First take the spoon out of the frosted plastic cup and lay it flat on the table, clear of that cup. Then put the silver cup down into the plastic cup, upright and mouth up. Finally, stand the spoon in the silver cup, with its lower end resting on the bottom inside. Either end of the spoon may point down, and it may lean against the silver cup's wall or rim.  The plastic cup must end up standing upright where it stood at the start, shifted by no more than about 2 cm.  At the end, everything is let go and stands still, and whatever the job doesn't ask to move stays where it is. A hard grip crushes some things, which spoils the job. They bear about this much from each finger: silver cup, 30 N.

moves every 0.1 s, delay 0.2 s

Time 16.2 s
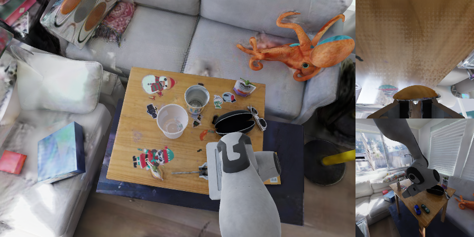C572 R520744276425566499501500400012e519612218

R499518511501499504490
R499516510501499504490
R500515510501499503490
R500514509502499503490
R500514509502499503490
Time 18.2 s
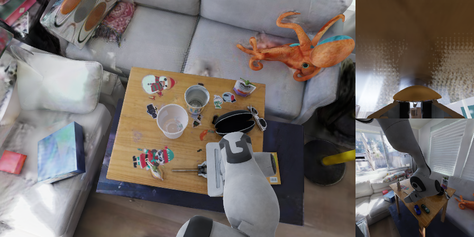C572 R520754279422563500500500400012e524621225

R499500498
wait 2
R500500499500500500520
R500500499500500500520
R500500499500500500519
hold
R501497500
R501497501
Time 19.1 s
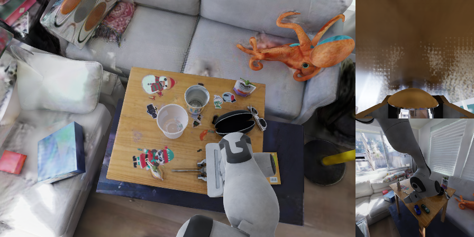C572 R520755279422562499501500400032e524621225

R501497501
R501477501501500498500
R501457502502499496500
R501436502504498488500
R500422500505496481500
R498417496505495474500
R496418495506494470500
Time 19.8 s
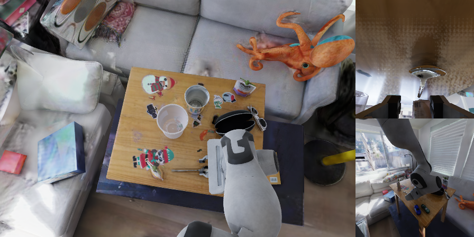C572 R522743283425566502501505400032e520614219

R495429503507495469500
R496440512507495469500
R498461522506496472500
R499479531505496476500
R501491537504497479500
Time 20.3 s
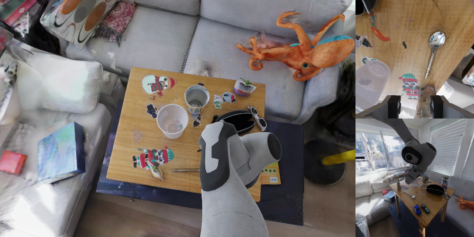C572 R521718289448585506510513401032e509600203

R503499529502498484500
R504503535502498486500
R504507541502498486500
R504509549503498485500
R503510544502499487500
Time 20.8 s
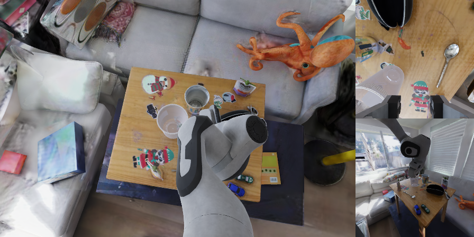C572 R521713301466594510517516403032e505599203

R501510546502499486500
R502510548502499486500
R503508551503498485500
R502506546503499487500
R503506541503499488500
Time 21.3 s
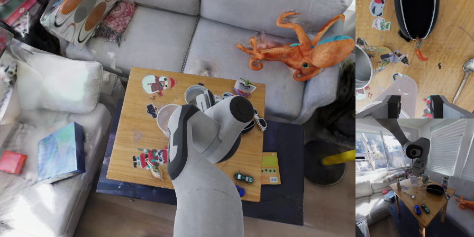C572 R521715316478597512522517404032e504604212

R503505536503499489500
R503504531503499490500
R502503528502500491500
R502502524502500491500
R502501521502500492500
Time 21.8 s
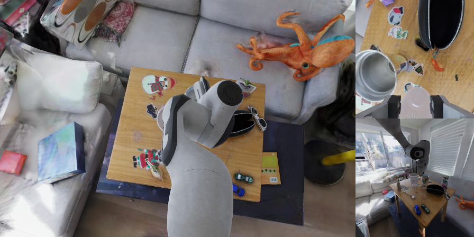C572 R521717327486598514526517405032e503609219

R501501519502500492500
R501501518502501493500
R501501518502501493500
R501501517502501493500
R501501514502501493500
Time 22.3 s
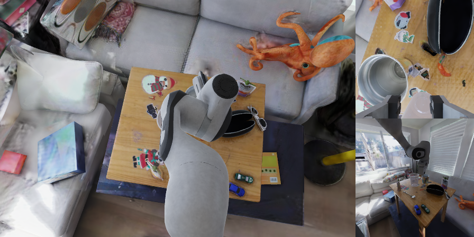C572 R522717331489598515527517405032e502612222

R500501511502501494500
R500500509502500495500
R500499508502500495500
R501499507502500495500
R501499507502500495500
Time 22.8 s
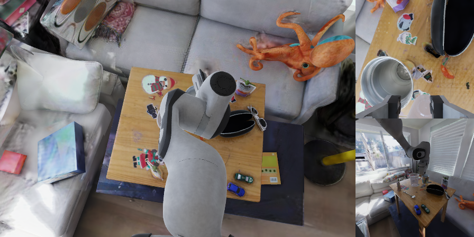C572 R522718333491598515527517405032e502613223

R500500506501501496500
R499500504
R500501502
R501500501
hold
